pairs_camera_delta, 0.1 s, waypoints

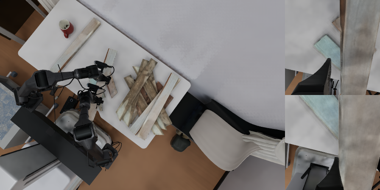R -321 30 1319, 0 10 99, 95 31 -3, 65. L -277 -109 1302, 0 10 100, 95 32 -3, 94. Camera 1443, 0 -8 -100

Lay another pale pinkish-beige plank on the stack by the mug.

R: position x=+0 y=-8 z=-5 rotation rx=+0.9 ry=+0.5 rz=+0.4 grip=-41 | L: position x=+0 y=+6 z=+24 rotation rx=-0.1 ry=-0.5 rz=+0.1 grip=+2
